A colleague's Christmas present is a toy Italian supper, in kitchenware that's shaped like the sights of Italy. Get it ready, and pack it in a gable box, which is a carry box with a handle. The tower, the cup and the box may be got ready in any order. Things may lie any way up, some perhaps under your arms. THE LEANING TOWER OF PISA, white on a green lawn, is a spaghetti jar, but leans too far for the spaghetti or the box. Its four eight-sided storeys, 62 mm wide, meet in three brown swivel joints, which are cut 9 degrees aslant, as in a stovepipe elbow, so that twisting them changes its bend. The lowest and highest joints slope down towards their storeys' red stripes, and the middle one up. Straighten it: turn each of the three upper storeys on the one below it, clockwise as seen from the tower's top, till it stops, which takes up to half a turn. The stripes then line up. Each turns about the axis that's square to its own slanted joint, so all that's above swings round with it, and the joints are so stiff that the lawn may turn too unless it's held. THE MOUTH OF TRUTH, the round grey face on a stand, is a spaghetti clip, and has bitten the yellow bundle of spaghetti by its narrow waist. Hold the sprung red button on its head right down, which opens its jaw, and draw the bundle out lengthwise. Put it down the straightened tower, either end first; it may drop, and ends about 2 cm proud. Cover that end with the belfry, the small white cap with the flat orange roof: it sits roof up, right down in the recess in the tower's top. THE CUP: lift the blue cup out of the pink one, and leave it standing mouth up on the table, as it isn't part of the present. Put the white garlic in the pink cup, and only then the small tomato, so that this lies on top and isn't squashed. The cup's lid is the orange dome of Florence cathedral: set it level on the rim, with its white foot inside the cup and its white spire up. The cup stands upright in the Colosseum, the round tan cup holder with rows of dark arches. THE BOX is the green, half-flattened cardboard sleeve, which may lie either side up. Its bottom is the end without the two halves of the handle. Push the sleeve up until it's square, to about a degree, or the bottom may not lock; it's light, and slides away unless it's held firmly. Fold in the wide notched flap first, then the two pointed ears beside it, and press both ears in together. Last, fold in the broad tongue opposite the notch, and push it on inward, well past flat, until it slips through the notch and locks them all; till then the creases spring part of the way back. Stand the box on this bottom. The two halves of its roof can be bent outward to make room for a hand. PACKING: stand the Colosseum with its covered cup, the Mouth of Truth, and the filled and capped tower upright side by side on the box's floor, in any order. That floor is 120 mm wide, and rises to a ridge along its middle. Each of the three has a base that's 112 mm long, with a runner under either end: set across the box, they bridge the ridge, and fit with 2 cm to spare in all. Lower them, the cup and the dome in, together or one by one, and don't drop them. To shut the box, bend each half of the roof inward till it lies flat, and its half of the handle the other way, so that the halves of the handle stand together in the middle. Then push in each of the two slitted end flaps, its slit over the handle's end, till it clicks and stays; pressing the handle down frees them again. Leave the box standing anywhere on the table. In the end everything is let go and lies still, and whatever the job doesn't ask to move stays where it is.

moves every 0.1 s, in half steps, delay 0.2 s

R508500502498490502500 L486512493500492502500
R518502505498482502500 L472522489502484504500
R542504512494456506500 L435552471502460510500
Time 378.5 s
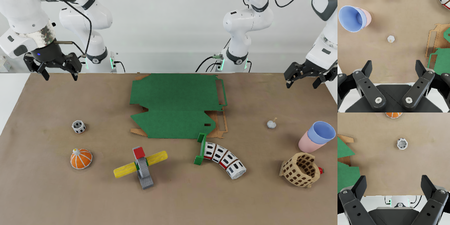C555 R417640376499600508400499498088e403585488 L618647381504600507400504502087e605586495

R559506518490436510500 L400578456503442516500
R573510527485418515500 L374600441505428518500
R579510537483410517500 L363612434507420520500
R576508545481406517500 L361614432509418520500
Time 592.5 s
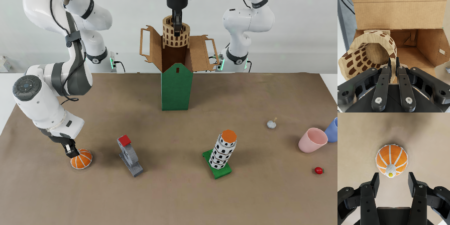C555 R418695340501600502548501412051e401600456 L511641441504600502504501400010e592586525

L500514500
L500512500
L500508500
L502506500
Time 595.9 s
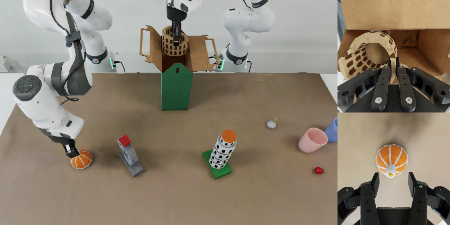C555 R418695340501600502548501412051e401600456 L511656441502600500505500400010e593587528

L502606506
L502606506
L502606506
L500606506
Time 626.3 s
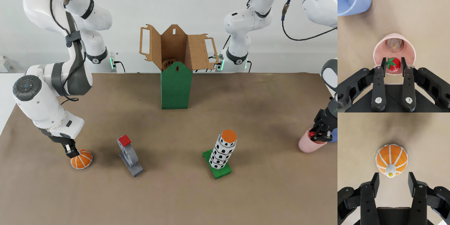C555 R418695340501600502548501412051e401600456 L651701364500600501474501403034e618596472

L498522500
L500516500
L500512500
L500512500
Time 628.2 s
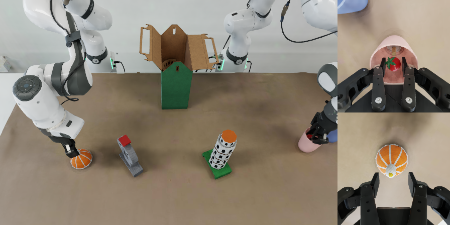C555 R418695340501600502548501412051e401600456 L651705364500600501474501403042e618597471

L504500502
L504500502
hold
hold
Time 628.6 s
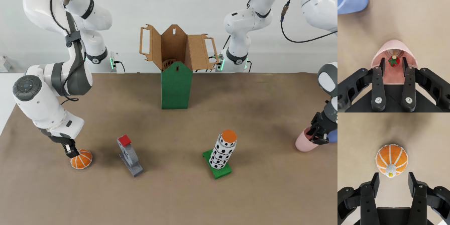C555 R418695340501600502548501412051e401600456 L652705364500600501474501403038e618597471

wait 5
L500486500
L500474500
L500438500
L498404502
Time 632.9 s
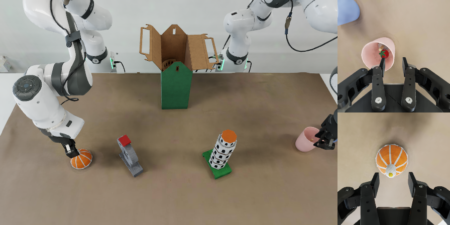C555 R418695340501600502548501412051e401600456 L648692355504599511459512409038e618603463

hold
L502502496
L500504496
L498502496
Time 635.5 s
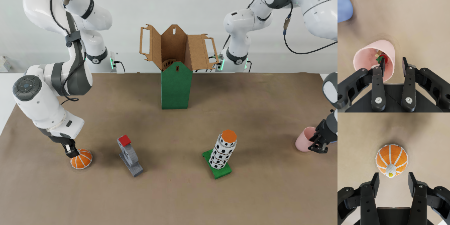C555 R418695340501600502548501412051e401600456 L649702355504599510459511409038e619604462

L500496506
L500496506
L500496506
L500496506
L500496506
L500496506500500500461
L500496506500500500461
L500498504500500500462
L502498502500500500476
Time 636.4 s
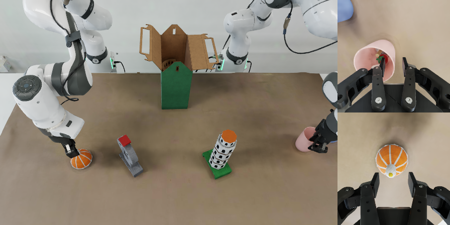C555 R418695340501600502548501412051e401600456 L649702356504599510459511409024e619604462

L502500500500500500492
L502500500500500500495
L502500498500500500495
L502500498500500500495
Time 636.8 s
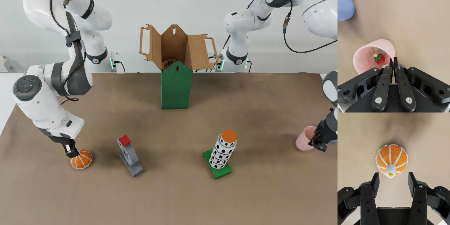C555 R418695340501600502548501412051e401600456 L648702356504599510459511409004e619603463

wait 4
L500488498
L500476498
L486442507
L471410517500496500495
L436382539502494500495
L408366556502490500495
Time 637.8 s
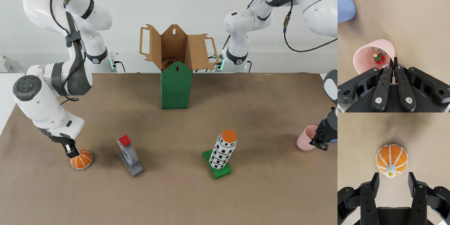C555 R418695340501600502548501412051e401600456 L648697356504599509460510409004e617601465

L385362569502490502495
L377366579502490502495
L375372585502488504495
L377378585502488504495
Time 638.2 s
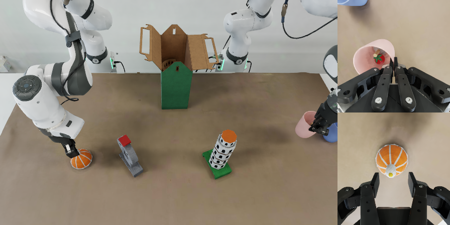C555 R418695340501600502548501412051e401600456 L635676363505599510464511407004e613595475

L377380585502488506495
L375382581502488508495
L373382581502488508495
L373384579502488508496
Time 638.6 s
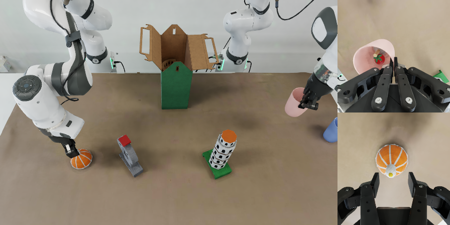C555 R418695340501600502548501412051e401600456 L619656374506599510470511405004e607589487

L369386579502488508496
L365386577502488508496
L361390577502488508496
L357396578502490510496
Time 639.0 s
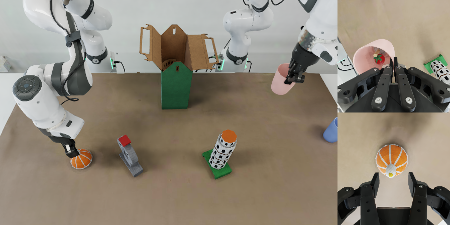C555 R418695340501600502548501412051e401600456 L602639386506599510477511403004e602586497

L351406582502490510496
L349414584502490510496
L344426588504490508496
L342434592504490508496
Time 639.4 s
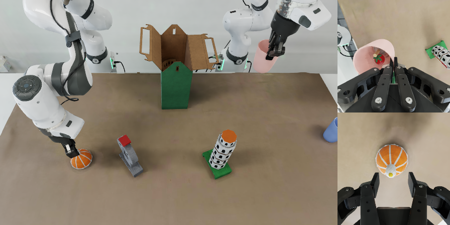C555 R418695340501600502548501412051e401600456 L581624398505599509483510402004e599585504

L338448596504490508496
L338458598506490508496
L338470600506492508496
L338480600506492508496
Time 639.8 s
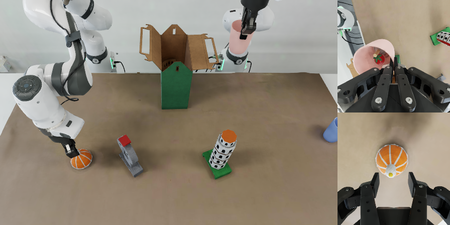C555 R418695340501600502548501412051e401600456 L559616411504600508490509401004e597585509

L338490602506492508496
L338498604506490508496
L340512602506490508496
L342524600506490508496
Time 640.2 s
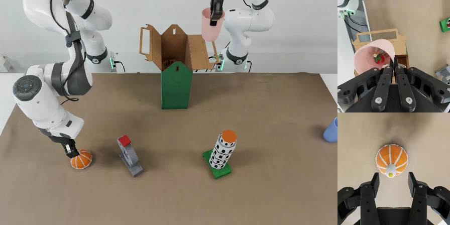C555 R418695340501600502548501412051e401600456 L535615426504600508496508400004e594585512

L367564581506490510496
L391604564508488508496
L434638543508490508496
L467656535508490508496
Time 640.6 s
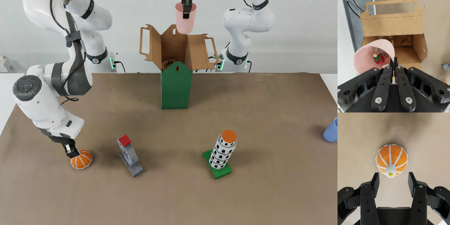C555 R418695340501600502548501412051e401600456 L514622438503600507502507400004e592585515

L488644540506494508496
L498626548504496506496
L500588548502498506496
L498558544502500508496
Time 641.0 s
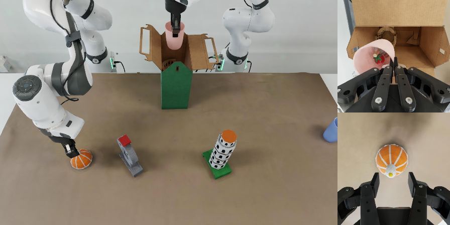C555 R418695340501600502548501412051e401600456 L510646441502599511506510401004e592586519

L495526532502500508496
L491506524502502510496
L487494518502502510496
L485490515504504510496
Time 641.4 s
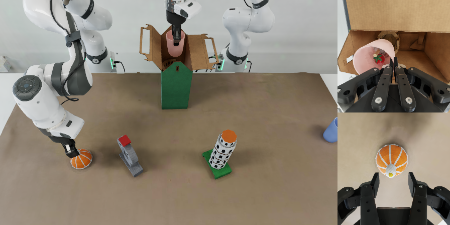C555 R418695340501600502548501412051e401600456 L512654444503599510508509401004e593586524

L485490515504504510496
L485490515504504510496
L490490512504504508496
L496492508502504504496
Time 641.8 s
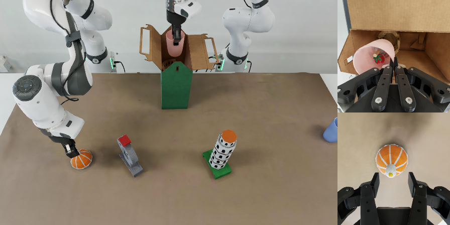C555 R418695340501600502548501412051e401600456 L510654445501599510508510401004e593586525

L500496504
hold
hold
hold
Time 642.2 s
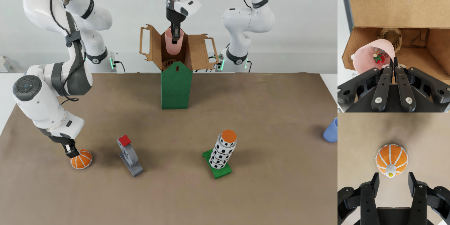C555 R418695340501600502548501412051e401600456 L510653446499599510506511401004e593586526

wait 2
L500512500
L500522500
L498550500
L496576498
L496596500
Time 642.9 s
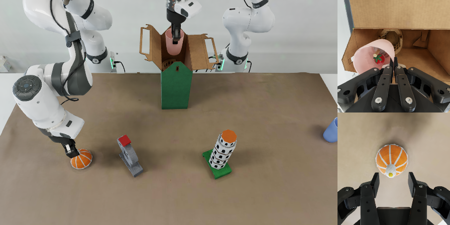C555 R418695340501600502548501412051e401600456 L510655446500599511506511401004e594586526

L496608500
L494612500
L492612500
L488612500
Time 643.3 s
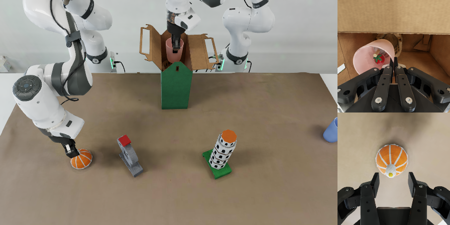C555 R418695340501600502548501412051e401600456 L511670446499599511506511401004e593586526

L486612499
L484590499
L482568499
L482546499
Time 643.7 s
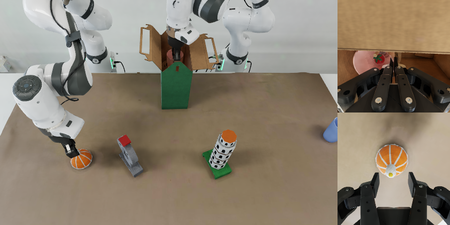C555 R418695340501600502548501412051e401600456 L512685446500600509506509401004e593586524

L484538499
L484534499
L484534499
L484530499
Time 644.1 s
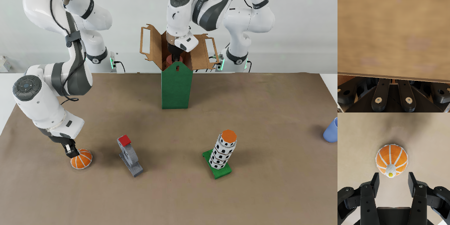C555 R418695340501600502548501412051e401600456 L512691446499599510506510401004e592586522

L486526499
L486520499
L486516499
L486514499
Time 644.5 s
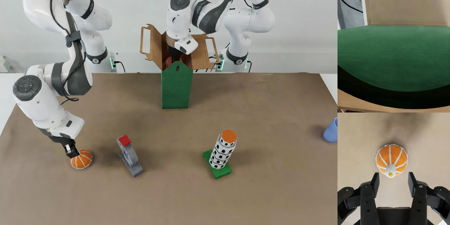C555 R418695340501600502548501412051e401600456 L511693446499599510506510401004e592586521

L486514499
L486512499
L488512500
L488512498
L488512498
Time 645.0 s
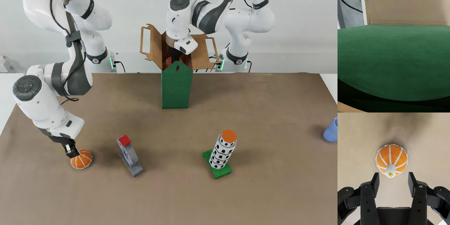C555 R418695340501600502548501412051e401600456 L511693447499599510506510401004e592586521

L494504502502500500496
L500496504500500500496
L500496504500500500516
L500496504500500500516
L500496504500500500516
L500496504500500500506
L500496504
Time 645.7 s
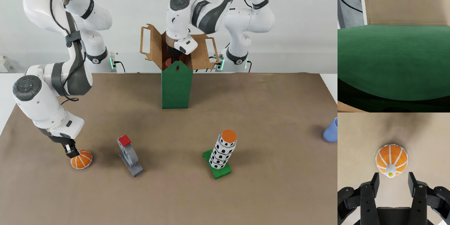C555 R418695340501600502548501412051e401600456 L511693447499599510506510401020e592586521

L500496504
L500496504
L500496504
L500496504
L500496502
hold
L500488500
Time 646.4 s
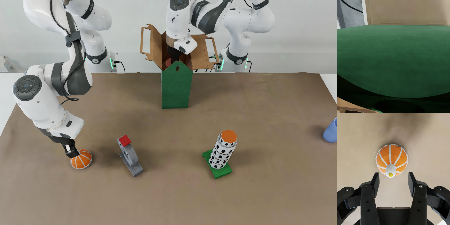C555 R418695340501600502548501412051e401600456 L511693447499600510506510401020e592586521

L502478498
L502450498
L502422496
L502380494
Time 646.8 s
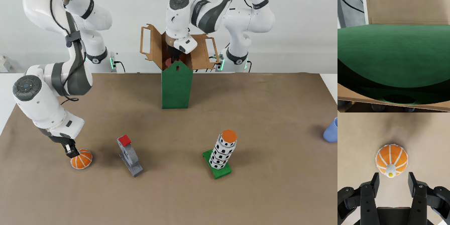C555 R418695340501600502548501412051e401600456 L511692448499599511506511401020e592586522

L504350492
L504332492
L504326492
L504328490
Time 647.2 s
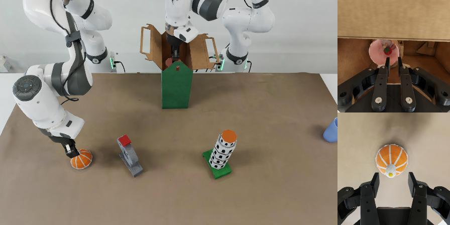C555 R418695340501600502548501412051e401600456 L510673448499599511506511401020e593586526

L505332486
L522366441500512502500
L542398396498524502500
L562444348496536500500
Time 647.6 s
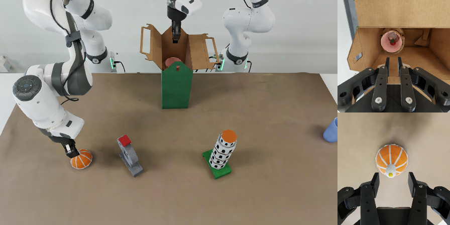C555 R418695340501600502548501412051e401600456 L510648449497599510504510401020e594586528

L571480321498544498500
L570502307500548498540
L566512302502548498540
L564512300500550498540
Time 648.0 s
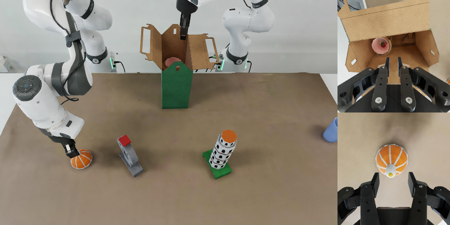C555 R418695340501600502548501412051e401600456 L520639430497600506483506402020e594586520

L564510300498550498540
L564510302496550498540
L566510302496550498531
L568524305496550498519
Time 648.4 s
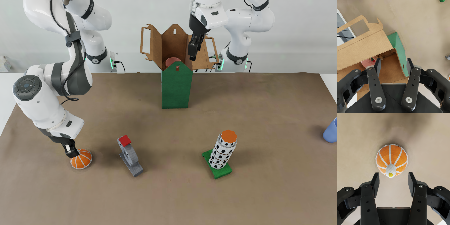C555 R418695340501600502548501412051e401600456 L530640405498600506457505410068e594586503

L570536305496550498506
L572558311496550498500
L570574313496550498500
L567592319496550496500
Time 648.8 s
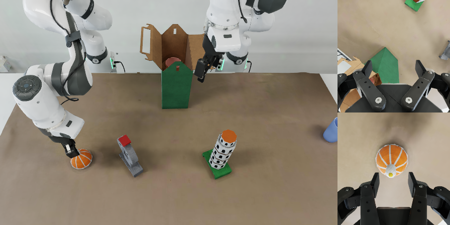C555 R418695340501600502548501412051e401600456 L540643381498600504435502424087e594590485

L565604320494550496500
L561610328494548496500
L561610334494546498500
L551590364494536498500
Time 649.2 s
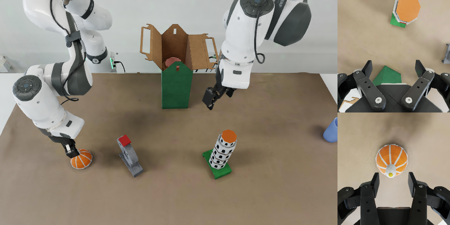C555 R418695340501600502548501412051e401600456 L548655360498600503417500445087e595599468

L543572388494526496500
L531546421494514496500
L522528447494508494500
L520518463496504492500
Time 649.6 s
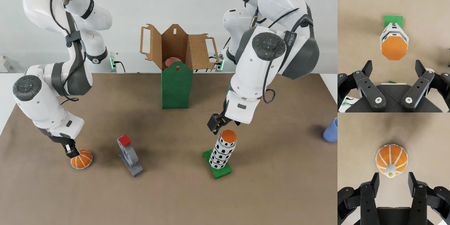C555 R418695340501600502548501412051e401600456 L553665346497600503409498459087e596607457

L517516471496502492500
L517518473496500492500
L519522475498500492500
L515522477498500494500
